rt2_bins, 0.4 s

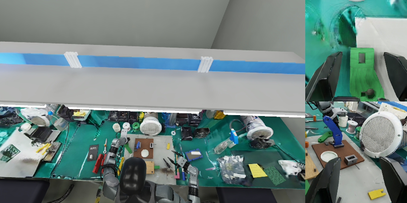R 233 -196 187, 57 81 -14, 81 -53 23, 46. L 395 183 16, 51 1 -86, 3 -100 1, 53. Camera -48 -66 1090, 64 3 -76, 7 -100 2

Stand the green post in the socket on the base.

0 128 128 128 128 128 128 115 128 128 128 128 129 128 213
